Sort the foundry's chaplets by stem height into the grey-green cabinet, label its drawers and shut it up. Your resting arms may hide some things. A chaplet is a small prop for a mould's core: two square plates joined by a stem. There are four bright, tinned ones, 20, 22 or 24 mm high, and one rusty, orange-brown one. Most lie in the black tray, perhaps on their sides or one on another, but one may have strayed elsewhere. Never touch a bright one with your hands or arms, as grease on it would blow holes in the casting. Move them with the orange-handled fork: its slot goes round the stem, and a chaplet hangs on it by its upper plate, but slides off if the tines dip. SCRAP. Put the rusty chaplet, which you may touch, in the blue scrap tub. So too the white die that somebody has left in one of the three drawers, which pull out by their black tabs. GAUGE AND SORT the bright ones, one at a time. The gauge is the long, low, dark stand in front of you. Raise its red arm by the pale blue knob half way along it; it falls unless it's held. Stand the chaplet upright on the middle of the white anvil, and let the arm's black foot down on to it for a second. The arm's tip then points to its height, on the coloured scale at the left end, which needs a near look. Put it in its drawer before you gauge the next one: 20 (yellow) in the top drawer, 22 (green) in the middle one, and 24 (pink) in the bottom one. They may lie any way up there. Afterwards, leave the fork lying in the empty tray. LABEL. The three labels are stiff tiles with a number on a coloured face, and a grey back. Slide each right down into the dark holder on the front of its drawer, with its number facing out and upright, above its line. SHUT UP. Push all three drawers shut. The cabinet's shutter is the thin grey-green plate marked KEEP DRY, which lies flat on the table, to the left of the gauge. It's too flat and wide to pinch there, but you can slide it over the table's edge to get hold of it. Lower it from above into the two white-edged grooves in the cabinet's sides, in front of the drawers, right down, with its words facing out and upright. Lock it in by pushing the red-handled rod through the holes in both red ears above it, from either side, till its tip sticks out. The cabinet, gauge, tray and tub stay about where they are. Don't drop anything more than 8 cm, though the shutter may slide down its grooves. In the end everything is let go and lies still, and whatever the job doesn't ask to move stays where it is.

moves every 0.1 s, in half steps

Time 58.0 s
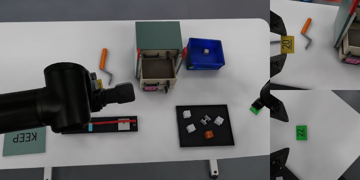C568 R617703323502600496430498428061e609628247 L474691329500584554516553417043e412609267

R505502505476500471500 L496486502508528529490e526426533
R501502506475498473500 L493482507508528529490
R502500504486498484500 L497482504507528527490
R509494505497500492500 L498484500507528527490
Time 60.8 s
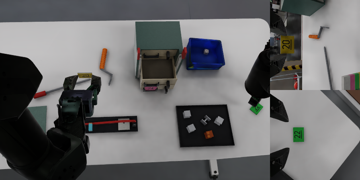C568 R617703324516597483431499428061e604617260 L467674332497555584400501496043e447566275

L504500498
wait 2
R505502493511500511500
R513504488523500523500
R522502479525502527500
R518502480525500527500
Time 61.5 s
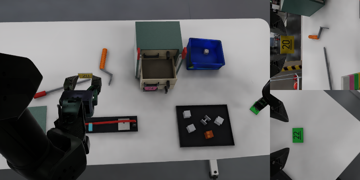C568 R619704322501600499431500428061e616618246 L468674332497555583400501496043e447566275

R516504480525500527500e549524403
R519504478525500527500e532538401
R519508474526502529500
R523506473525502527500
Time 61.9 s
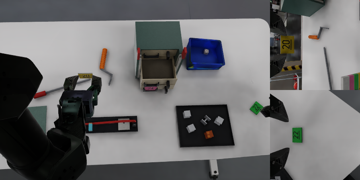C568 R622704320481597518432500427061e623624228 L468674332497555583400501496043e447566275

R521506475521502526500
R515508478519504522500
R514508482514504518500
R514508482514502516500
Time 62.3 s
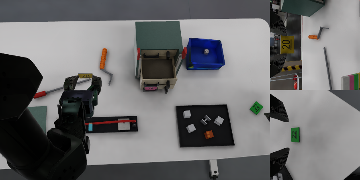C568 R624704317468589531431500427061e622631217 L468674332497555583400501496043e447566275

R514506484514502516500e478538468
R512506484514502516500e473540473
R509504489512502515500
R507504491505502507500
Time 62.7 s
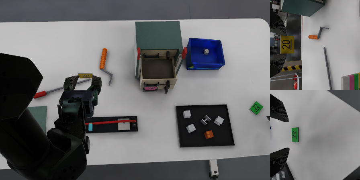C568 R626704315460583539431500428061e618636212 L468674332497555583400501496043e447566275

R505504495
R500504498
R500504498
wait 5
R493500505488500487500
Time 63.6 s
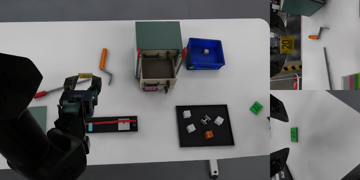C568 R627705314459582539431500428061e618637212 L468674332497555583400501496043e447566275

R485500512477500477500
R477490523477498473500e493498555
R479490523475498473500e488498566
R471492526477498475500
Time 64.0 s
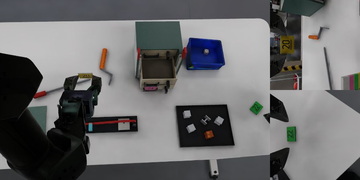C568 R624705316478595520430499429061e617635223 L468674332497555583400501496043e447566275

R477490527477496473500
R477492523475496473500
R481492522475498473500e482464589
R481494522477500477500e478462583
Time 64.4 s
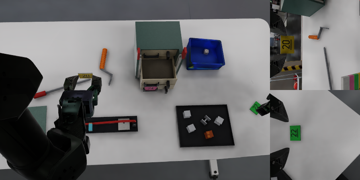C568 R620705320496600502430499428061e613630239 L468674332497555583400501496043e447566275

R490492517481500478500
R490494515483498480500
R490498513484498484500
R492496513486500484500
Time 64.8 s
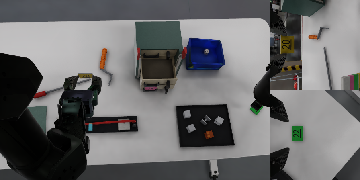C568 R618704322508599490431499428061e608626250 L468674332497555583400501496043e447566275

R493494513486500484500
R493494511488500485500
R499494506495500493500
R502498502
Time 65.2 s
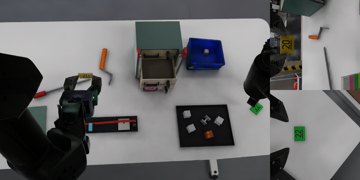C568 R616704324516597483431499428061e602622259 L468674332497555583400501496043e447566275

hold
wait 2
R509528495
R515558488
R508554485
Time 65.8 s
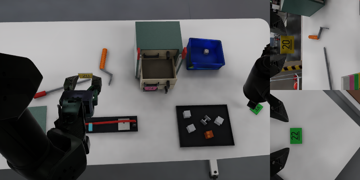C568 R619710323517597483431500428061e601624258 L468674332497555583400501496043e447566275

R505544487
R503540494e489504505
R499526492498502500472e493498507
R502504500500500498472
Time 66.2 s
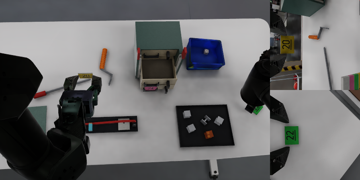C568 R619715322517597483430500429050e600625258 L468674332497555583400501496043e447566275

R500502498500500500477
R497508492498500500489
R497508492498500500491
R497508492498500500491
R497508492498500500491
R497508492
R497508492
R497508492
R497508492
R497478492
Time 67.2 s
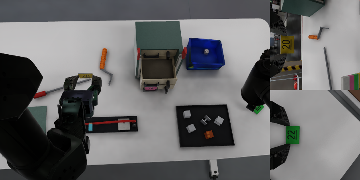C568 R620715322517597484430500429043e600625259 L468674332497555583400501496043e447566275

R497450492
R502430504
R501428506
R500458504
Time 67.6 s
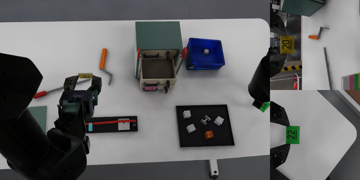C568 R619703321516597482430499429043e606619257 L468674332497555583400501496043e447566275

R500486504e506482503
Re502488504
R502494504
R500498502
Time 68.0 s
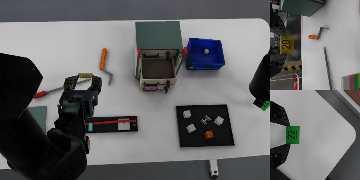C568 R619702321517597483430499429043e607617258 L468674332497555583400501496043e447566275

hold
hold
hold
hold
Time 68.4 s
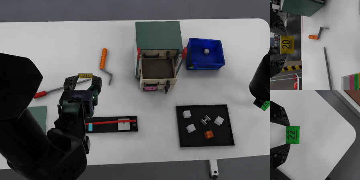C568 R619702321517597483430499429043e607617257 L468674332497555583400501496043e447566275

hold
R494496499505488489490
R489490495510476481490
R483494490512470478490
R484494488512472478490
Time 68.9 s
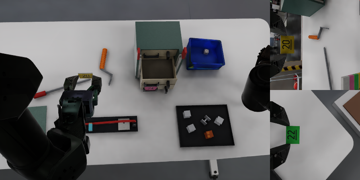C568 R618700321532595494443514419043e611617254 L468674332497555583400501496043e447566275

R482494486510472479490e523482487
R484494488512470478490e519480492
R487488492511470476490
R485490490511472476490
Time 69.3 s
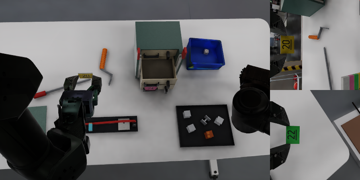C568 R615698319546588510464530412043e614615251 L468674332497555583400501496043e447566275

R483492490512472478490
R485492490510472479490
R487492490509472477490
R487492490511472476490
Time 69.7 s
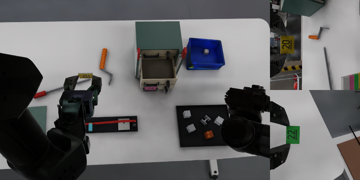C568 R612695319557577529488543410043e615615250 L468674332497555583400501496043e447566275

R484496488510472479490
R488502481508474479490
R488498483509474477490
R490500483509474477490
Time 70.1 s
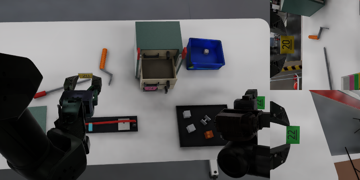C568 R608692317560564548514550415043e616619246 L468674332497555583400501496043e447566275

R490500485509474477490
R490498485509474477490
R490496485509476475490
R490496485509476475490e518556411
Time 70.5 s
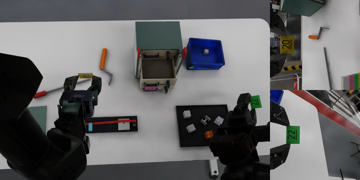C568 R604691317557552564537553424043e617623241 L468674332497555583400501496043e447566275

R500498480511478476490e515538426
R500502480509476477490
R493498489507474477490
R491498491507474477490
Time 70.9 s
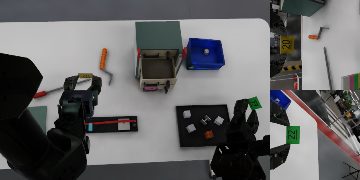C568 R602689315551537578558551437043e620628230 L468674332497555583400501496043e447566275

R489496491507472477490e513502458
R489498491505472477490e517500454
R493500489505474477490
R491498491505472477490
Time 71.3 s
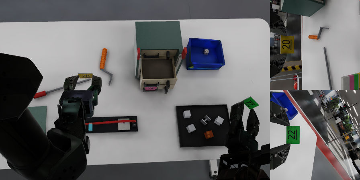C568 R598687314538524589578544455043e622628224 L468674332497555583400501496043e447566275

R491498493503472477490
R489498493503472477490
R487498495505470477490
R490498497503470475490
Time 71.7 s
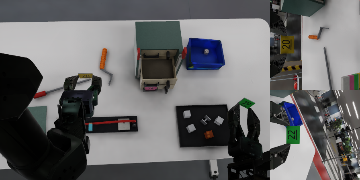C568 R594686313518515597593530478043e625624221 L468674332497555583400501496043e447566275

R492498497503472475490
R490494499505472477490
R490496497503470477490
R490496499503470475490e514476484
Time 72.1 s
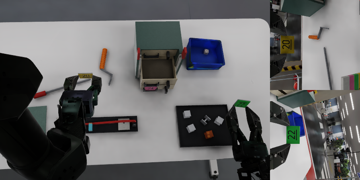C568 R591685312500511599598517498043e627620219 L468674332497555583400501496043e447566275

R490494499503472475490
R492496499503472477490
R492496499503470477490
R492494501505472475490
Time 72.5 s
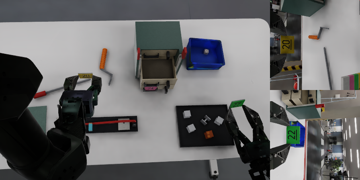C568 R587684312477510597597499523043e630614217 L468674332497555583400501496043e447566275

R490494501505472477490
R488496501503470477490
R492496501503474477490
R494494503506476479490
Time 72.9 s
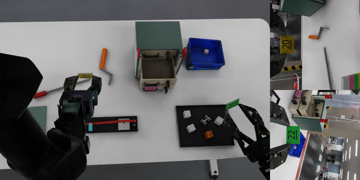C568 R583683311459513590589484543043e632610217 L468674332497555583400501496043e447566275

R497494504504482485490
R498494504502484484490
R490496501504480479490
R493492505504484483490
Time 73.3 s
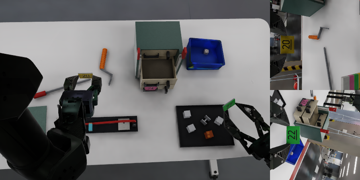C568 R581683311449517584580473554043e632607217 L468674332497555583400501496043e447566275

R501494506501494494490
R505496505
hold
hold
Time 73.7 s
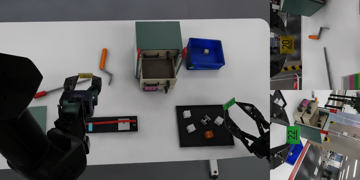C568 R581683311448517583578472555043e633606217 L468674332497555583400501496043e447566275

R492498501503488488490
R486496500503476477490
R489492505505476475490
R487492506505476475490
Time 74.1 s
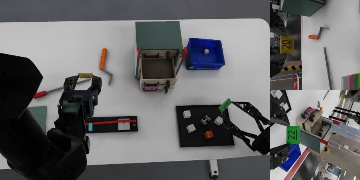C568 R578683310438525574563460566043e633603217 L468674332497555583400501496043e447566275

R484492504503476473490
R487490508503476473490
R485488508505476473490
R483490508505478471490
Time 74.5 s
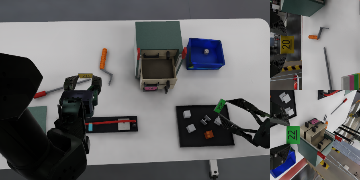C568 R574683310432537563541448575043e634599216 L468674332497555583400501496043e447566275

R483490506505478471490
R481488506505478471490
R483490506505478471490
R479488507505478471490
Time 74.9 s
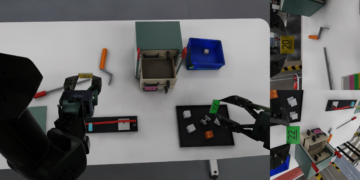C568 R571683310432551552515441579043e635596216 L468674332497555583400501496043e447566275

R481490508503478471490
R479488507505478471490
R481488508505478471490
R478490505505478471490
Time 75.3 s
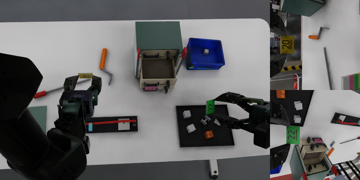C568 R568682310437566542489439579043e635594217 L468674332497555583400501496043e447566275

R477490509507478471490
R474490505505478473490
R475490507507480473490
R475492509509482471490
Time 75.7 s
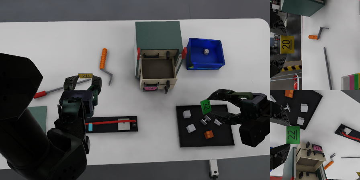C568 R564682311447577536464442573043e634595219 L468674332497555583400501496043e447566275

R473492507509482471490
R470492506509482473490
R470492506511482473490
R471494508511484471490
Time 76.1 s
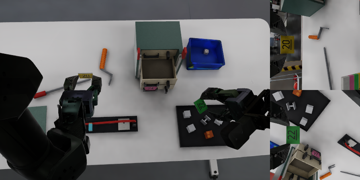C568 R560681312461585535443448564043e633597224 L468674332497555583400501496043e447566275

R471494508513486472490
R468494506515484472490
R470498504515486472490
R466498504515486472490
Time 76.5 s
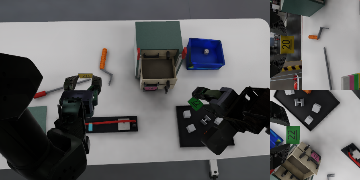C568 R556681314477588542426457552043e631601229 L468674332497555583400501496043e447566275

R466500504517486472490
R464500504519488474490e479542529
R466502502517488474490e477546529
R466506500517488476490
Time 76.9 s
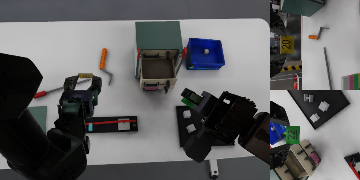C568 R551680316491585551415466541043e627607235 L468674332497555583400501496043e447566275

R466504506519490478490
R466508502517490478490
R466508504518490480490
R468510506518492482490
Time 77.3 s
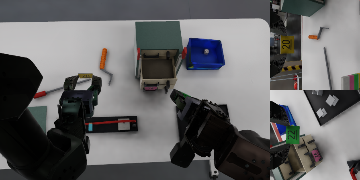C568 R545680319501576565407477529043e621615242 L468674332497555583400501496043e447566275

R469512508520492483490
R465514510522490483490
R461516515526490485490
R458518519531490486490
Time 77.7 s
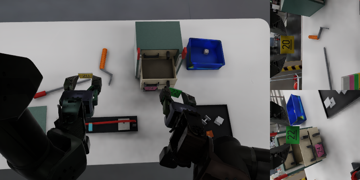C568 R539680323504563578403483520043e615622245 L468674332497555583400501496043e447566275

R456522521531490492490
R456524523532488496490
R462524523528490501490
R470524518522492501490
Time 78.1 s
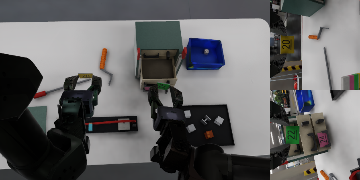C568 R529682329499539592402482506043e607631246 L468674332497555583400501496043e447566275

R476520515520494500490
R487514508510498501490
R489512505506498501490
R485506510510496501490
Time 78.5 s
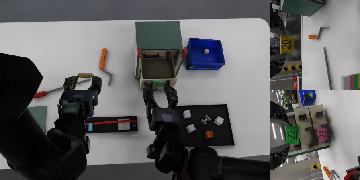C568 R526683332496530595402481502043e604635246 L468674332497555583400501496043e447566275

R487510508510496501490
R489510505508498501490
R489508505508498499490
R487508508508498501490
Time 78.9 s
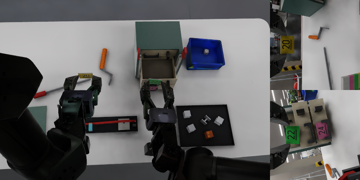C568 R523684333494523597402481498043e601638246 L468674332497555583400501496043e447566275

R489508507508498501490e487520490
R494506503e493514489
R502506500
hold
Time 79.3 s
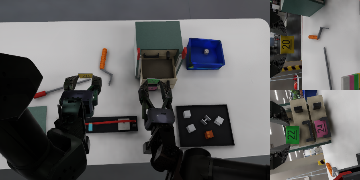C568 R522685334493521598402480497043e599640245 L468674332497555583400501496043e447566275

hold
R501504508506500497490
R502506516511500495490
R501512510506502497490
R502516502
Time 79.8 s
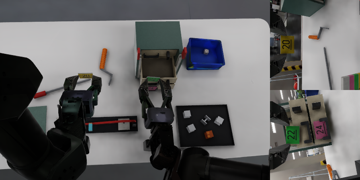C568 R522686336494516598402483496043e597642244 L468674332497555583400501496043e447566275

R502514500
R502514500
R502510500500500498490
R504506500502500496490
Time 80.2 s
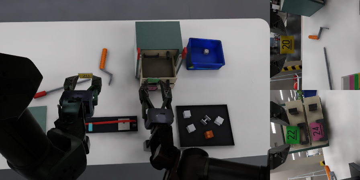C568 R523688336494516599401483497043e596643244 L468674332497555583400501496043e447566275

R500510500502500480490
R496514498500500468490
R496506500500500480490
R498508500497500492490
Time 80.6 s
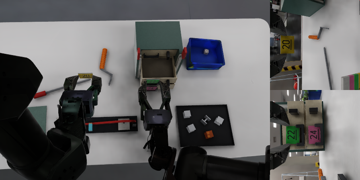C568 R522690336496517599400498496043e595642246 L468674332497555583400501496043e447566275

R498512500495500495490
R496514500495500493490
R498510500495500495490
R498504498
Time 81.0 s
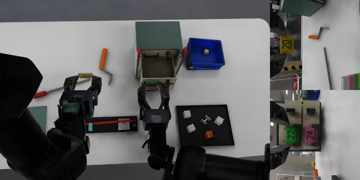C568 R522692336497520598400502496043e595641247 L468674332497555583400501496043e447566275

hold
hold
hold
hold
R500502500500500500514
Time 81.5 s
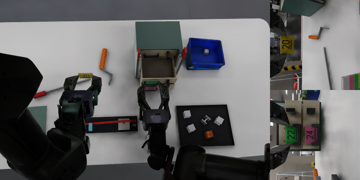C568 R522692336497520598400502496043e595641247 L468674332497555583400501496043e447566275

R500502500500500500512
R500502500500500500509
hold
hold
